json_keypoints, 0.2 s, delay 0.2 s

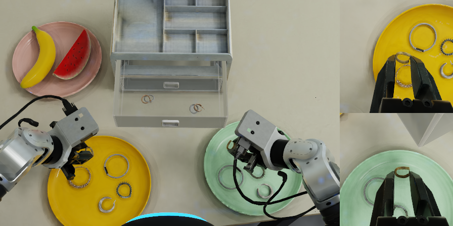R 290 -118 66, 35 63 -70, 87 -49 0, 19. L 275 167 66, 28 -40 -87, -81 -59 1, 19. Camera -1 -2 874, 41 1 -91, 2 -100 0
{"right": {"points": [247.6, -193.7, 149.6, 272.9, -109.0, 66.1, 306.5, -128.0, 66.0]}, "left": {"points": [241.5, 215.0, 170.4, 259.6, 155.4, 66.0, 291.3, 178.4, 65.7]}}

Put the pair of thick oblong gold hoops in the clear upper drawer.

{"right": {"points": [247.4, -190.6, 193.4, 275.3, -111.9, 106.2, 298.6, -124.8, 106.1]}, "left": {"points": [247.2, 211.8, 213.9, 267.9, 156.8, 108.4, 289.8, 171.4, 108.4]}}
